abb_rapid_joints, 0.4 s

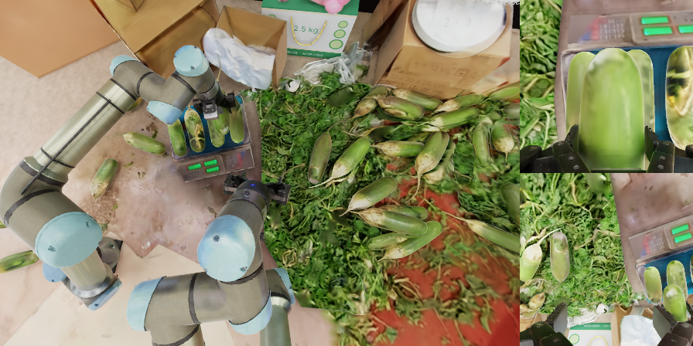R joints -72 -53 -112 -78 80 18, 368 -366 429, 48 -1 -88, 2 100 0, 87. L joints -116 -128 -58 -83 91 -44, 624 -152 216, 4 1 -100, -31 95 0, 67. Camera 278 -426 1029, 17 11 -98, 16 -98 -8
T_ROB_R: MoveAbsJ [-72.0,-52.7,-111.8,-78.3,80.3,17.9], vmax, fine, tool0;
T_ROB_R: g_MoveTo 87.4;
T_ROB_L: MoveAbsJ [-116.3,-127.6,-57.7,-82.8,91.5,-43.6], vmax, fine, tool0;
T_ROB_L: g_MoveTo 66.7;

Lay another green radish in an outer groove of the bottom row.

T_ROB_L: MoveAbsJ [-116.3,-128.4,-62.8,-76.9,91.5,-43.6], vmax, fine, tool0;
T_ROB_L: g_MoveTo 42.7;
